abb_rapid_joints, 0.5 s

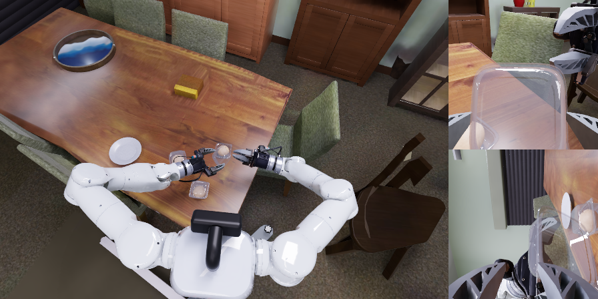R joints -12 -45 -38 -69 142 37 63, 472 -40 196, 18 98 5, -1 5 -100, 26. L joints -4 -33 51 -106 -79 -29 -3, 467 38 156, 53 -81 -26, -83 -56 4, 77. Camera -101 -21 1208, 51 3 -86, 8 -100 1
T_ROB_R: MoveAbsJ [-12.4,-45.1,-37.8,-69.1,142.4,36.7,63.3], vmax, fine, tool0;
T_ROB_R: g_MoveTo 25.8;
T_ROB_L: MoveAbsJ [-4.2,-32.9,50.6,-106.2,-78.8,-28.7,-2.7], vmax, fine, tool0;
T_ROB_L: g_MoveTo 77.3;

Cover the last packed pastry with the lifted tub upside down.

T_ROB_R: MoveAbsJ [-13.2,-39.2,-40.7,-58.8,128.9,43.6,80.3], vmax, fine, tool0;
T_ROB_R: g_MoveTo 82.6;
T_ROB_L: MoveAbsJ [-13.2,-43.6,41.4,-115.6,-115.5,2.2,27.2], vmax, fine, tool0;
T_ROB_L: g_MoveTo 71.0;
